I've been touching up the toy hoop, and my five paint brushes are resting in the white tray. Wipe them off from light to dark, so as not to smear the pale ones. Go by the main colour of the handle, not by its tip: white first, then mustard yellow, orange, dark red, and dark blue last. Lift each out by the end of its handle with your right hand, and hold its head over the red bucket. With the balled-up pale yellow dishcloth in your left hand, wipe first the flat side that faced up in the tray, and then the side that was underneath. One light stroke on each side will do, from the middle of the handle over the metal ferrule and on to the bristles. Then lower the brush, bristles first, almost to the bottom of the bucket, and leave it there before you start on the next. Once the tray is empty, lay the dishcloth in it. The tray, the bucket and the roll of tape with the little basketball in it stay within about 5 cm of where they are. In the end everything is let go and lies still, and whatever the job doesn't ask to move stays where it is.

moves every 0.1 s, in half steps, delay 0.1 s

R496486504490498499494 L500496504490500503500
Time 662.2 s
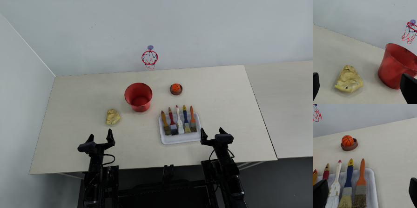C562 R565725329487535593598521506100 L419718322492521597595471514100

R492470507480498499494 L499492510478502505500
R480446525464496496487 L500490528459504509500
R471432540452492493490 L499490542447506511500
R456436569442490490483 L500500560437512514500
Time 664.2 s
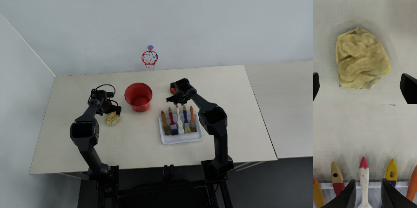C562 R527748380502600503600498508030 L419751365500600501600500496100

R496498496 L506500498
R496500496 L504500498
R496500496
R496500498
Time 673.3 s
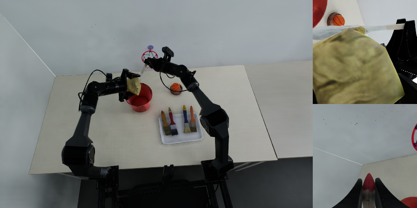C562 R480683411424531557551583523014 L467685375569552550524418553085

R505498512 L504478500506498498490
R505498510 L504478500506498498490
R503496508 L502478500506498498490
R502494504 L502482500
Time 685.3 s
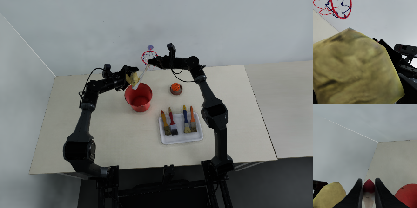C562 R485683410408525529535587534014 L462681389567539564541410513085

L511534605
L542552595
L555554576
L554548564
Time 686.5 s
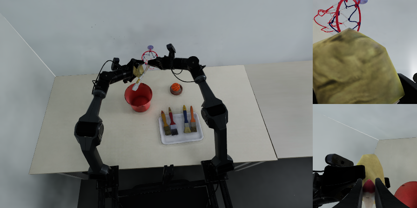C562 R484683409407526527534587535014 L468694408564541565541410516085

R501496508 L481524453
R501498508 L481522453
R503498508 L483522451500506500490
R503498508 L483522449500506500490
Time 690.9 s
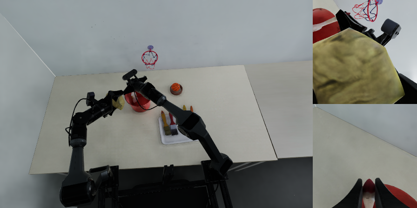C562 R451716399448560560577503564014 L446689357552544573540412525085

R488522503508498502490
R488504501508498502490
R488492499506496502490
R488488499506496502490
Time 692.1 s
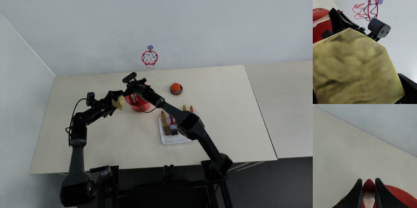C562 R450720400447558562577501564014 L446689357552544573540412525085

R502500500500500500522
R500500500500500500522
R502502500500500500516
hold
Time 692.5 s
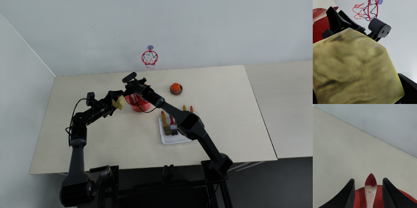C562 R450720400447557563577501564033 L446689357552544573540412525085

hold
R502504498
hold
R511484489
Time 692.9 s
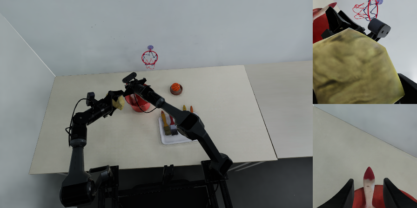C562 R450720400447558563577501564035 L446689357552544573540412525085

R519466477
R536438462498500500500
R549416451
R585444451486508493500
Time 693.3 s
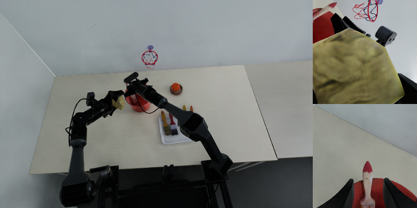C562 R454715396448558562577501564035 L446689357552544573540412525085

R617482455473516486500
R637540462457522479500 L509492509496502496490
R650580473447526475500 L517484517493504492490
R646602465439526476500 L532474532485506485490
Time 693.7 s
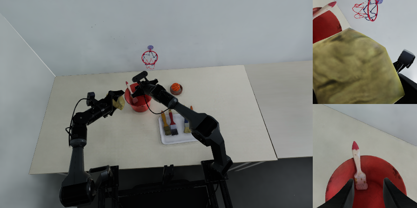C562 R471710388456569558582504557035 L447688357553544573539411525085

R639610451435526478500 L541470543477508479490
R620618437431526480500 L557470552468510474490
R603624430429526480500 L567472556462512472490
R576622433433524482500 L569478552461510476490
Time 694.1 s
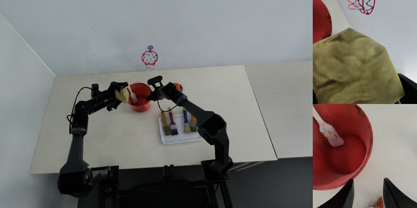C562 R492727382473589536590510541035 L454683364560545566530411534085

R558626436435522484500 L565486548463508478490
R540610444445520487500 L554494537469506484490
R529590452453518489500 L546498529473504488490
R518554467468512494500 L527502518482502493490
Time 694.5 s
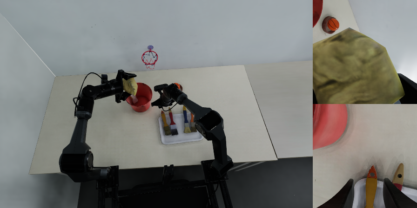C562 R501744374484598510595513528035 L464680372568549555521416549085

R511528481482506497500 L513504509490502497490
R505510490490504499500 L504504504
R504508494492504499500 L504504502
R504508494492502499500 L504504502
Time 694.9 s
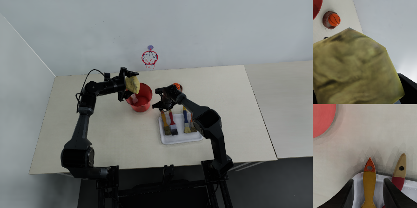C562 R502749371486599503596513524035 L466680373569550552520418553085

R504506494494502500500 L502504502
R504506494
R502504496
hold
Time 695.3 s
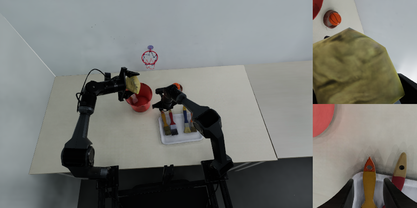C562 R503749371486599502596513523035 L466680374570551551520418554085

hold
hold
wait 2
R498520500502500500500
R496542500506500502500
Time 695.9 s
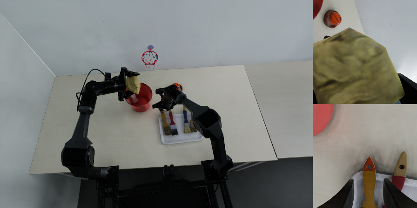C562 R503750371486599501597513522035 L466680374570551551520418554085

R494558500508500502500
R488564503508500502500
R484558505506498502500
R484552505506498502500
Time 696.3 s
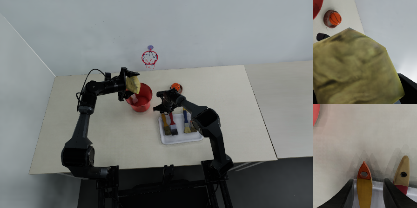C562 R504758371486599503597513521035 L466680374570551551520418554085

R484532501504498502495
R486516499504496502495
R490504499504496502495
R492502499
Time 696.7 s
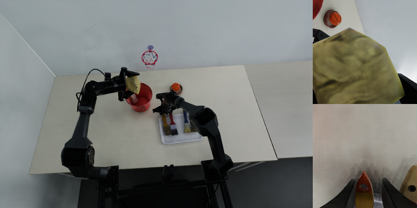C562 R503764371486599503597513521030 L466680374570551551520418554085

R492502499
R492502499
R492500499
R496500500
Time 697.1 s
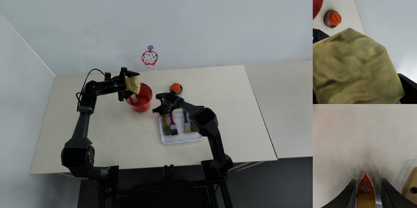C562 R502764371485599504597514521029 L466680374570551551520418554085

R498500500500500500495
R500500500500500500495
R500498500500500500495
R500500500500500500495
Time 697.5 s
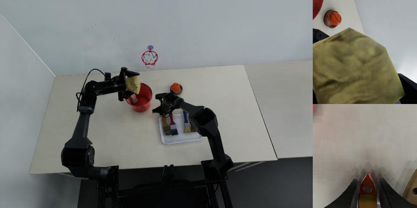C562 R502764371485599504596514522024 L466680374570551551520418554085

R500500500500500500495
R500498500500500500495
R500500500500500500495
R500500500500500500495
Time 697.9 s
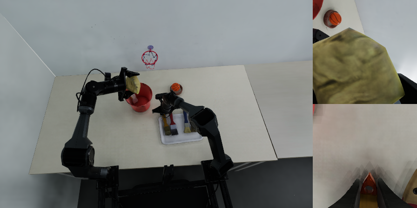C562 R502764371485599504596514522019 L466680374570551551520418554085

R500500500500500500495
R500500500500500500508
R502480498
R506460496
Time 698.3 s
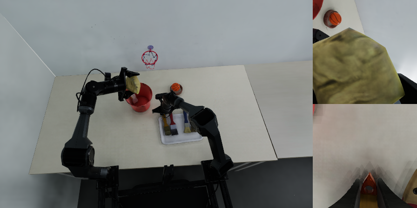C562 R502764371485599504596514522019 L466680374570551551520418554085

R508430497
R510404497502502500500
R497378514508504506500
R486364533515506513500
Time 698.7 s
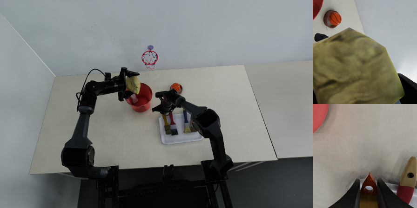C562 R501755370484599504596515523019 L466680374570551551520418554085

R479352549521508519500
R479348555523510523500
R481342551524510528500
R481340545524510530500
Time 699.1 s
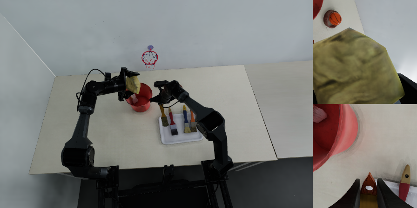C562 R498736376476596514595520523019 L466680374570551551520418554085

R471340540524508538500
R463340542525508544500
R453354545525506552500
R445364553527506556500
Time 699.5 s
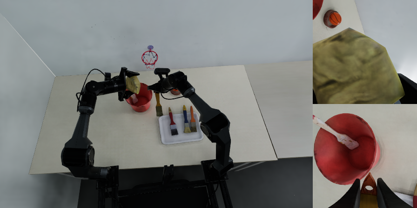C562 R491710384457586528590538523019 L466680374570551551520418554085

R440382562528508560500
R441392570528510562500
R453410581526516562500
R466422590524520560500
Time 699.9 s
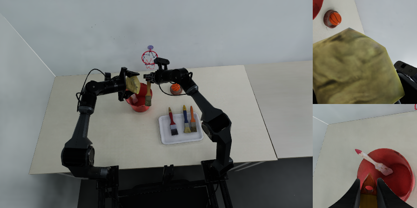C562 R482695391436567539577558526019 L466680374570551551520418554085

R490436596521528553500
R510448595517532547500
R523462582512532537500
R530472570508528529500
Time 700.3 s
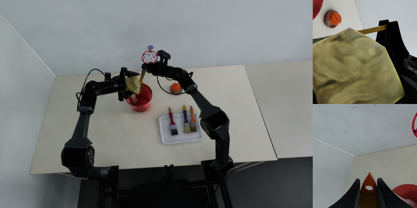C562 R478684405426537555558578525019 L466680374570551551520418554085

R523482544505518516500
R516488525503510508500
R511494513502506502500
R509496511
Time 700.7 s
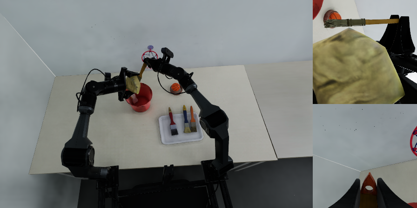C562 R480682411428529563552582522019 L466680374570551551520418554085

R509496509
R509496509
R508496506
R508496506
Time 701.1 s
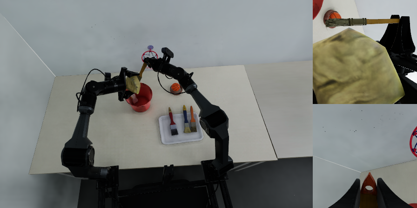C562 R480682412428529563552583521019 L466680374570551551520418554085

R506496504
R502496502
hold
hold
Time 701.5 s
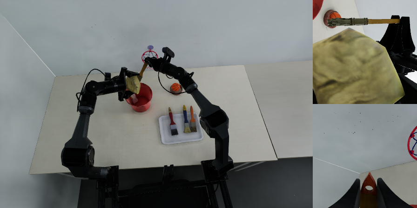C562 R481682413429529564552583520019 L466680374570551551520418554085

R498496500
R498496500
hold
hold
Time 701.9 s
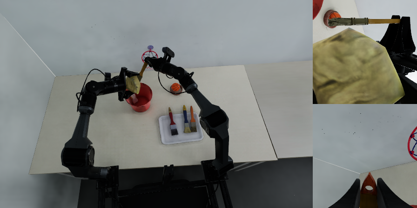C562 R481682413429529564552583521019 L466680374570551551520418554085

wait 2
L516502503506502496490
L530504504512504495490
L554510507523504491490
L572512509531506488490
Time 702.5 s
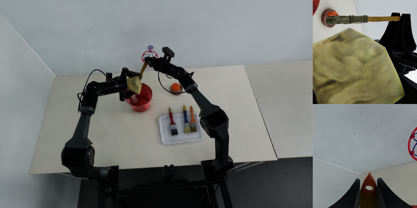C562 R481682413429529564552583521019 L469681374571548551520416551085

L577526521531506488490
L572538533527504490490
L554546537516500495490
L538552536506498498490
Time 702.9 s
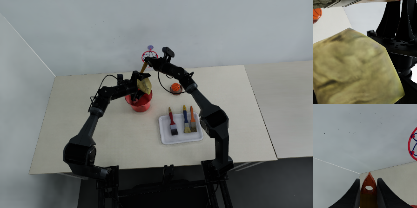C562 R481682413429529564552583521019 L480685376576536554517409538085

R500500498500496502500 L508538535504498502490
R502500498500494502500 L486528533504500504490
R504500494498484504500 L478520525509502509490
R508502493494476508500 L481512517513502513490
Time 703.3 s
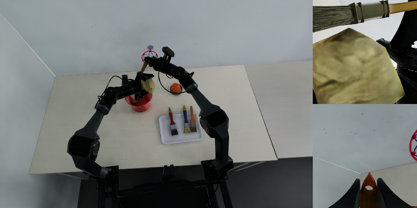C562 R481681413428528564552582522019 L484693382575536555517408536085

R509502489494470508500 L487508509517504517490
R507500484494468508500 L485510511517504519490
R505500482496466508500 L483512513517504521490
R503500480496464508500 L481514515519504521490
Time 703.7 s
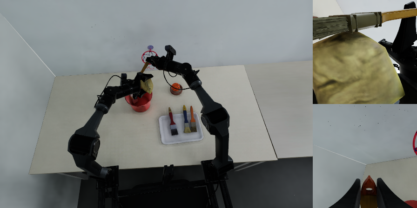C562 R483682413419527552546585527018 L482695384574538556526408528085

R503498478498464506500 L485512511519504519490
R503498476498464506500 L488512507519504519490
R502498476500468504500 L490510505517502517490
R500498476500472504500 L490512505513500515490
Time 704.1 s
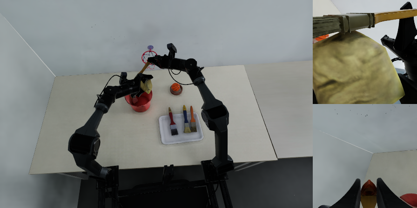C562 R484682413412525541539586532018 L481696385573539556535408519085

R497498480498478502500 L490510505509500511490
R497498482498484502500 L492508503507498508490
R497498482496488504500 L503504486504498506490
R499498484496492502500 L514502471
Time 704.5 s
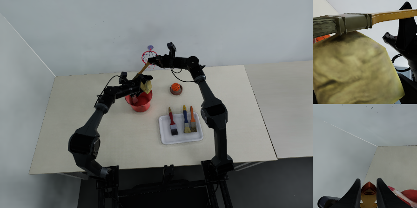C562 R484682412408524532535586537018 L480698385572540557540409513085

R499498486496492502500 L511478451
R501496490498494502500 L506452434
R500496494 L478432438498496502490
L451424447492494503490
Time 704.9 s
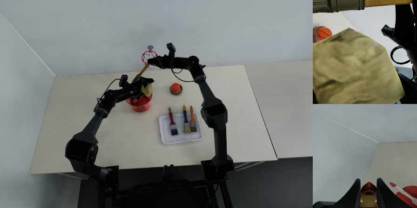C562 R484682410407524528534586537018 L481696380570541558542410513085

L436446462481490509490
L432466474475488510490
L443484480475488510490
L455490485477488509490
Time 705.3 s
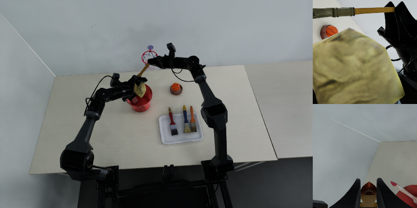C562 R484682410407524528533587537018 L473686373567548557544413522085

L473492488488492505490
L487490491496496504490
L494492494
L496488496
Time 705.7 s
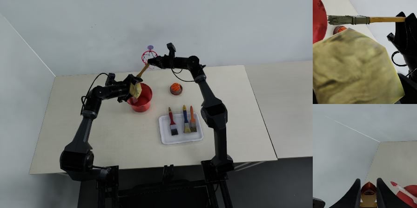C562 R484682410407524528533587537018 L467686372562557555546418533085

L498488496
L498488496
L498490496
L498494498
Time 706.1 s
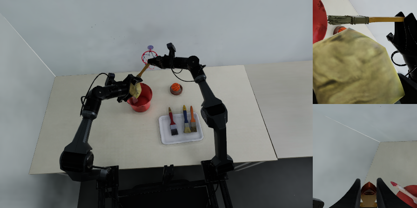C562 R484682410407524528533587537018 L467686372561557555546418533085

hold
hold
hold
hold
R500500500500500500490 L533504518510506499490
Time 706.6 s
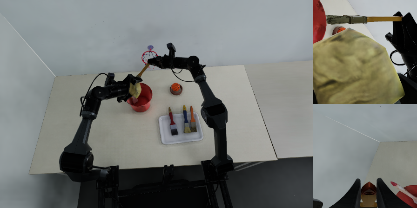C562 R484682410407524528533587537018 L467685371561556555546417533085

L564506536520512499490
L585512555526516500490
L590520570528518500490
L583524579530518500490
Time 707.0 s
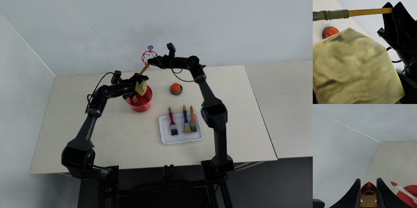C562 R484682410407524528533587537018 L474685375564552556548415523085

L577524585530518498490
L563522576520512499490
L554520566512506499490
L527512550
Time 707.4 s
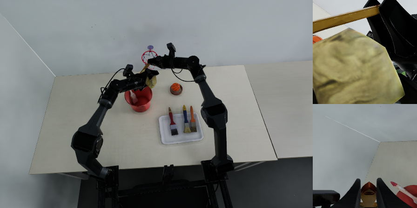C562 R484682410407524528533587537018 L487689388571543557549413505085

L503506542
L487508523
L477514509
L466524498
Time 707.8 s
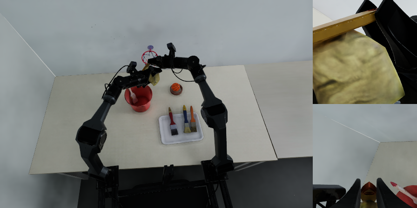C562 R484682410407524528533587537018 L491690393572541555549413501085

L457532489
L449532485500494500490
L445530485500492500490
L445530485500492500490
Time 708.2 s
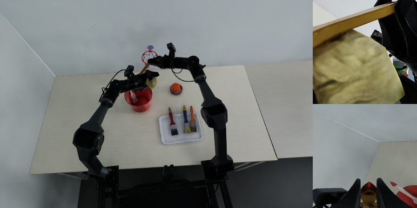C562 R484682410407524528533587537018 L486694389573542554549413501085

L445530485500492500490
L443530484500492500490
L441532486500492500490
L441532488502492500490
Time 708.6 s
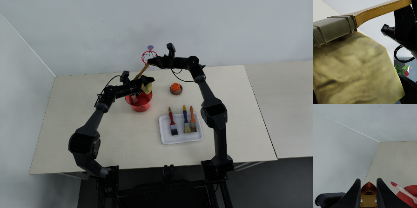C562 R484682410407524528533587537018 L480698383573542554548413501085

L441532488502492500490
L454524471502492500490
L467518454500490500490
L478510467500492500490
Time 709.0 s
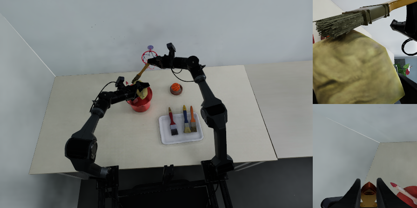C562 R484682410407524528533587537018 L475702379574541554548412501085

L491506483
L498504496
L498506500
L498504500
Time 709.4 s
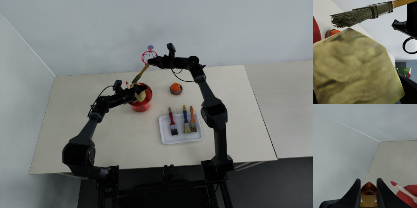C562 R484682410407524527533587537018 L472702375571541557549413502085

L498504500
L500504500
hold
hold
hold
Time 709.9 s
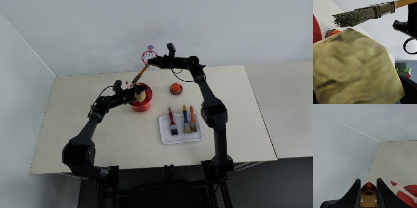C562 R484682410407524527533587537018 L472703375571541557549413503085

hold
L500460496
L501418492
L492390505
L483384521
